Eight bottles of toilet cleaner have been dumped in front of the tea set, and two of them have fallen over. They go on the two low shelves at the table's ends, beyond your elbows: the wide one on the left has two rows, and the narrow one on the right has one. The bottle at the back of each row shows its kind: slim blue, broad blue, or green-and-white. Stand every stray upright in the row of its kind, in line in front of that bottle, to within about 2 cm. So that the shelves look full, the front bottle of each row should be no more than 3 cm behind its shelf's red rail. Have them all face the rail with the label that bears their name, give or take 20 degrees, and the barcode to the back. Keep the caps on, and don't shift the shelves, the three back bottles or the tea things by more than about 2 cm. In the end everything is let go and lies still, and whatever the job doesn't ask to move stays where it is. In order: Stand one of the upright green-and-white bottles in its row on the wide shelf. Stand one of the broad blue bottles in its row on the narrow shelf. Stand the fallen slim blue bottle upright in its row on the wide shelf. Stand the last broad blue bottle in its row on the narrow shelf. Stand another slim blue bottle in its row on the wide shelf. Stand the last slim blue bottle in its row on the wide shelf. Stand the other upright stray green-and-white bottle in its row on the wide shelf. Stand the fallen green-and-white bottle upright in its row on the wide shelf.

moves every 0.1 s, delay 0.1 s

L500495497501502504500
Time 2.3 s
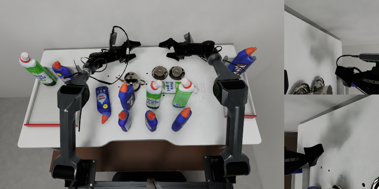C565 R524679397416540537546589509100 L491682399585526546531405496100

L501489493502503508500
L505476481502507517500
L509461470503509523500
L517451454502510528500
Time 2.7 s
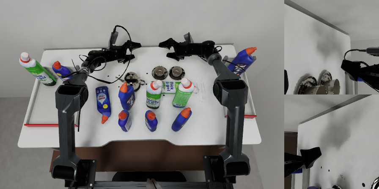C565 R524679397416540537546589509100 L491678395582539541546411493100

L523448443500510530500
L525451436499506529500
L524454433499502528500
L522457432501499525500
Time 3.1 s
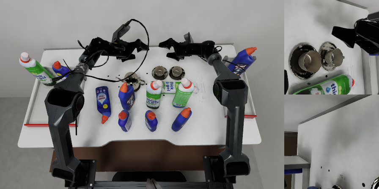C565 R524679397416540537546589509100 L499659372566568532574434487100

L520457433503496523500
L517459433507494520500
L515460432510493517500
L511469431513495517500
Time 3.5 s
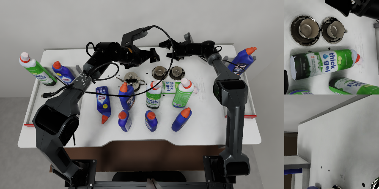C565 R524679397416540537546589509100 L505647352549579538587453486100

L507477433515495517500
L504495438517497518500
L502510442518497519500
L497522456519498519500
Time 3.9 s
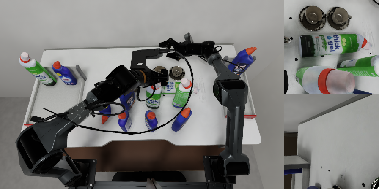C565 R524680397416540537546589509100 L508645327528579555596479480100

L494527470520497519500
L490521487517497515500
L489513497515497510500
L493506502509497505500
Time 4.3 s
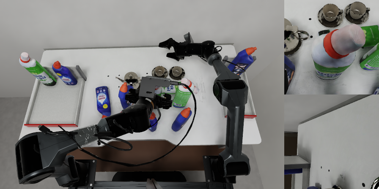C565 R524680397416540537546589509100 L506652321516572568598498479100

L496502502505498502500
hold
hold
hold
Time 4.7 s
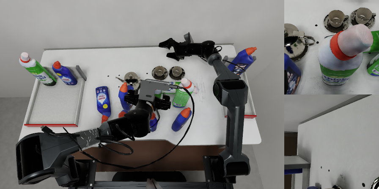C565 R524680397416540537546589509100 L505652322515570570598500480100

hold
hold
hold
hold
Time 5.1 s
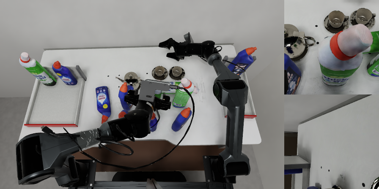C565 R524680397416540537546589509100 L505652322514569571598500480100

hold
L502508506
L505514512
L509526520
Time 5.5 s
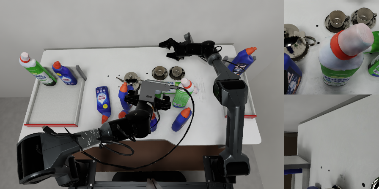C565 R524680397416540537546589509100 L506655323513569571598502481100

L514535525500501500500
L513533526
L511527525
L507517520
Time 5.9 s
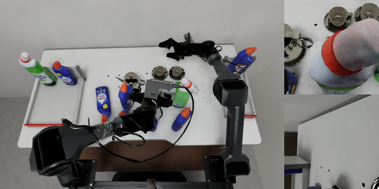C565 R524680397416540537546589509100 L508665330511570571598504481100

L506510516
L505503510
L505498506
L505495504
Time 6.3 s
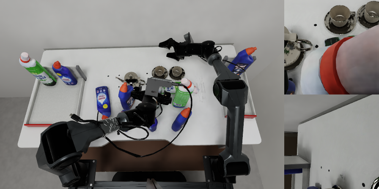C565 R524680397416540537546589509100 L508669333511570570598504481100

L504495503
L504495503500500497460
L504496503500500497460
L503496503500500498460
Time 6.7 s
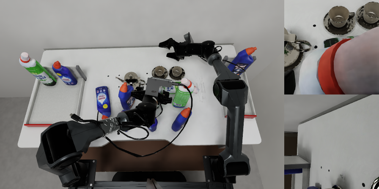C565 R524680397416540537546589509100 L509669334512570571598503480067

L501498502500500499460
L502498501500500499460
L502498500500500499460
L502491501
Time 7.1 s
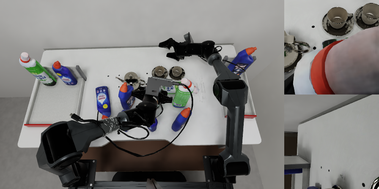C565 R524680397416540537546589509100 L509669334512570570598503480067

L502484501501500498490
L501475501
L500467500
L501461501
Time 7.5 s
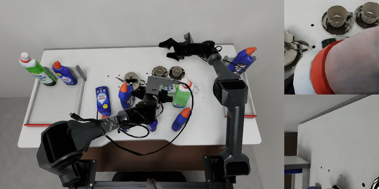C565 R524680397416540537546589509100 L510668334512572568598502481067

L499456501504500499490
L499461501504501498490
L499468501504501497490
L500474500504501498490
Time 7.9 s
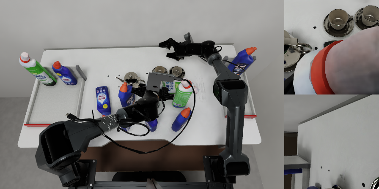C565 R524680397416540537546589509100 L509663334511572568598503481067

L500476501504501497490
L500476501505501497490
L500476501505501497490
L500480501504501498490
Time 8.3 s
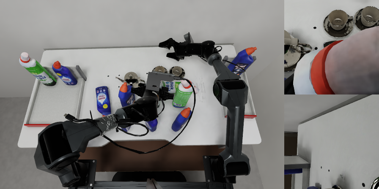C565 R524680397416540537546589509100 L509661334511572569598502482067

L501486501503501499490
L501492501
L501497501
hold
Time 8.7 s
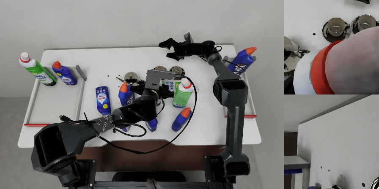C565 R524680397416540537546589509100 L509657334513570570598501481067

hold
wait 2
L496494505501501499490
L492487511501502499490
L483473524503505497490
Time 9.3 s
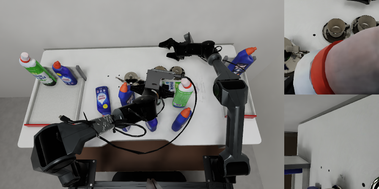C565 R524680397416540537546589509100 L508655336514569571598502479067

L476462535505507496490
L466456543508507496490
L460454545510507497490
R495496493502498497500 L450462540508505500490
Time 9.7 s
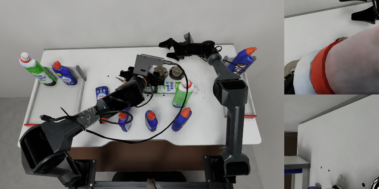C565 R524680397416540537546589509100 L497643348518565574597503474067

R489492486504495494500 L443470534506503502490
R479483472510491489500 L436481524502500502490
R470473461516486484500 L433488518499498502490
R465467452521483482500 L431496510496496500490
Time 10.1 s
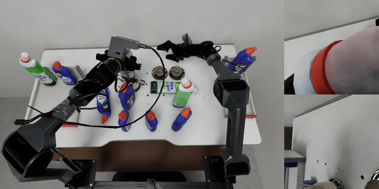C565 R518675387418547532555581521100 L470636358512565575597510476067

R464465448523481481500 L431502505494495499490
R466467448525481481500 L430507500493494498490
R469469448525481482500 L429509498493494498490
R472472450526480484500 L430510497495494497490
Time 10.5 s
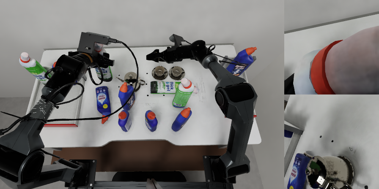C565 R505665369421555526560560554100 L444638357504573569598511483067

R475474451526480485500 L430510496496494496490
R478480451525479485500 L430511495497493495490
R480486451525478486500 L430512494498493495490
R483498451523476486500 L430513493499494495490
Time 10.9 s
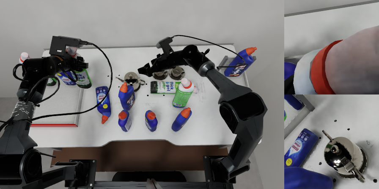C565 R498659354424560522552536578100 L421643354500577564599509489067

R485508451522475486500 L430514492500494496490
R484517454520476486500 L430516493502495496490
R483521456519477487500 L429520495502495495490
R486517467515482490500 L428523497504495495490
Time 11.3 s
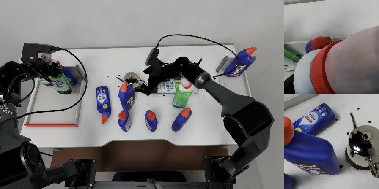C565 R492664337428568514530512595100 L396646348497578562599509493067

R489513476512486493500 L428524498506495495490
R494505488508492497500 L431520505510495496490
R499500497505497499500 L434517511512496496490
R500496501503499500500 L448510515513496497490
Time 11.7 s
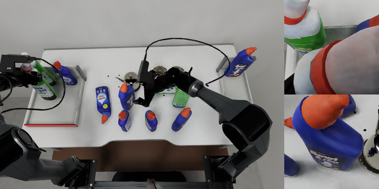C565 R490669330430571511518502598100 L373656346497577564600507496067

R500495501 L461505516513496497490
R500495500 L478500513510495496490
R500495501 L489498511508495496490
R500496501 L494497508506495496490
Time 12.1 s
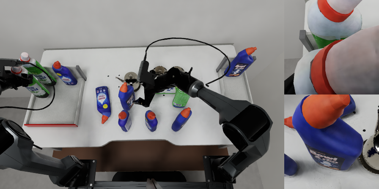C565 R490668330430570512518501598100 L365658348496572569600509496067

R500498501 L495497507505496496490
L495497507505496495490
L495497507505495495490
L497497506505496496490
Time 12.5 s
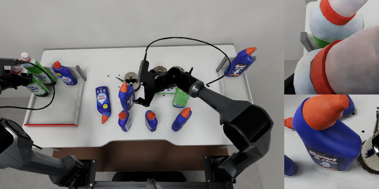C565 R490667330430570512518501598100 L364658349497571570600507497067

L498497504504497497490
L499499502502498498490
hold
L500502499
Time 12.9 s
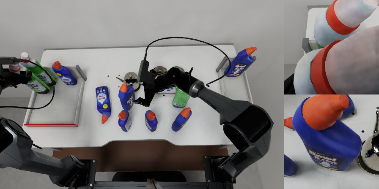C565 R490668330430570512518501598100 L364657350496569573600505500067

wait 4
R493507502 L503508499
R487513503 L505514498499499499490
R477526507 L504518498
R469537507 L502518500
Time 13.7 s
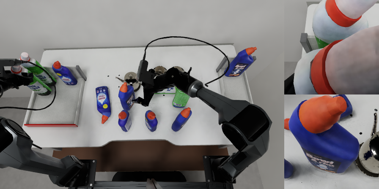C565 R487670332430570514517498598100 L364661349496570572600504502067

R468537507 L500514501
R472532506 L500512502
R479523504 L501507502
R485517503 L502503501
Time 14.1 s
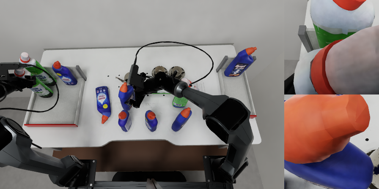C565 R477680334430570513517499598100 L364664349495569572600504502067

R491512501 L502503501500501500526
R495508500 L502503500499501500526
R497506499 L503503500499501500520
R498506499 L505509498497502499500
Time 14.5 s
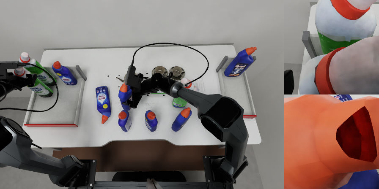C565 R476681334430570514517498598100 L363662350494567574600506503091

R498506499 L505511497497502498500
R498506499 L505510498497502498500
R498505499 L505510498497502498500
R499503499499500500460 L504505492497502498500
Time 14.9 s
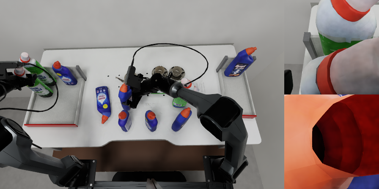C565 R476682334430570513518500598100 L363662350494567574600506503091

R499501499499500500460 L504500487497501498500
R501501501500500500460 L504490480
R500500501500500500460 L502479474
R500493501500500501460 L501471470
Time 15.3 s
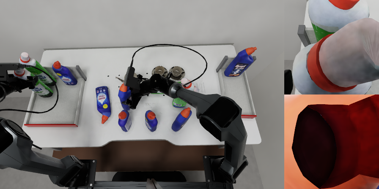C565 R475683333430570512517500599086 L364661346496570572600505501091

R500485501 L501470470
R500476501 L502476474
R500467501 L502481479
R499461501 L502488487
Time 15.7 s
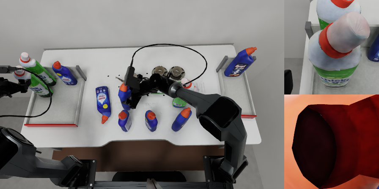C565 R476683333432572511517501598085 L365653337496569572600505501091

R498454502503501504490 L501493493
R497456503504501505490 L500495496
R497460504505501506490 L499496497
R496464504505500506490 L499496497
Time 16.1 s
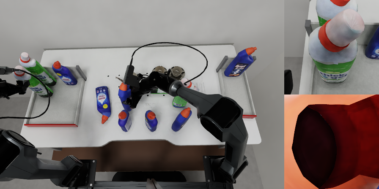C565 R476679332433574509517503598085 L365652336496570572600504501091

R496467503505500505490 L500497498
R496468504505500505490 L500497500
R496468504505501506490
R497472504504501505490
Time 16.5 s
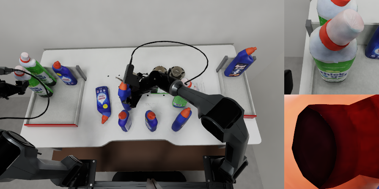C565 R476676333432573510517501599085 L365651336496569572600504501091

R498481503503501504490
R498491502
hold
hold
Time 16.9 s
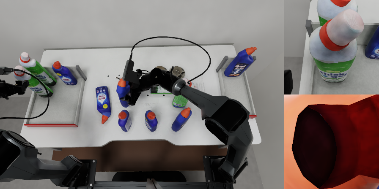C565 R475671333430570512517500599085 L365651336496569572600504501091

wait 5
R501502501
hold
hold
hold
hold
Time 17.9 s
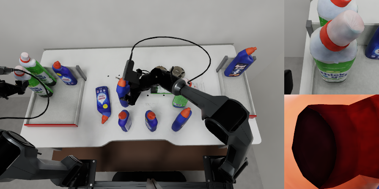C565 R475671333429570513518500598085 L365651336496569572600504501091

hold
hold
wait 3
R508495502497502500490 L503502497498502503509
R517490504495503501490 L506503495496504506509
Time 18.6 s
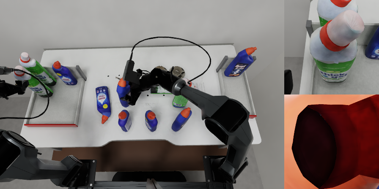C565 R476671334430570513518500598085 L365651335496570572600505501095

R536480511493507501490 L512505491492509512505
R551472516493510501490 L519508488488513517500
R561466524495514502490 L524511486486517521500
R566464530498515502490 L524511485485519523500
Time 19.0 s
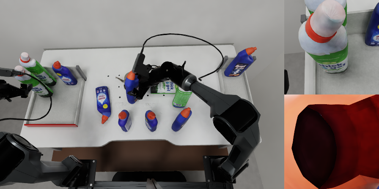C565 R490664341430569517529507595085 L371652332493576564597519487099

R567466533501516502490 L524511487486521524500
R567468533502517502490 L524511489486522524500
R568470531502518503490 L524512492487523523500
R569472528501519504490 L524512495488524523500
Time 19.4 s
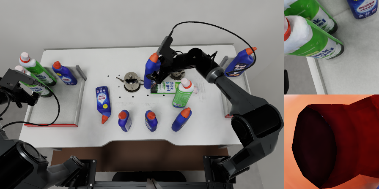C565 R513652354433566534549505587085 L380655328488584554583538459099

R572478524501519504490 L524512498489525522500
R574482520500518504490 L525512500490526521500
R576493513500516501490 L526513502490527520500
R577501508501513498490 L527514503491528520500
